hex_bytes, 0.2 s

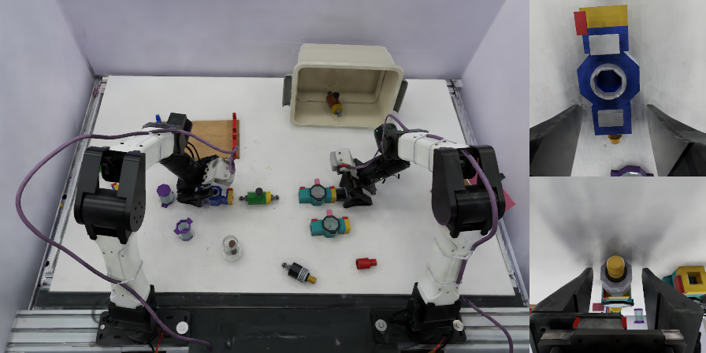R 221 934 521, -70 71 -6, 7 -2 -100, 60. L -155 930 519, 50 87 -5, -10 -1 -100, 58. Camera 954, 1 85 52, 100 -1 0

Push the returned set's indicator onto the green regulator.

7FE80880C7EF7FD804CAF7FF7FF8057FC80080ACFF
